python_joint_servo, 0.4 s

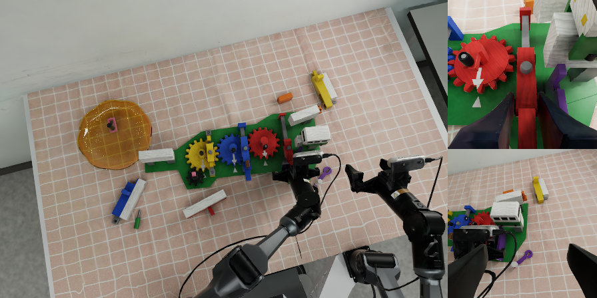R joints -17 49 -45 19 46 -16, 253 -318 258, 73 2 -69, -9 -99 -13, 92. L joints -64 142 -118 49 51 -82, 356 -181 52, 70 -12 -71, -17 -99 -1, 26. Camera 167 97 1180, 25 -7 -97, -27 -96 0
right.servo_j([-0.291, 0.855, -0.793, 0.332, 0.807, -0.279])
right.gripper.move(0.092)
left.servo_j([-1.125, 2.484, -2.055, 0.861, 0.892, -1.429])
left.gripper.move(0.026)

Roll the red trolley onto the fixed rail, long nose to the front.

right.gripper.move(0.091)
left.servo_j([-1.103, 2.516, -2.128, 0.829, 0.902, -1.380])
left.gripper.move(0.000)
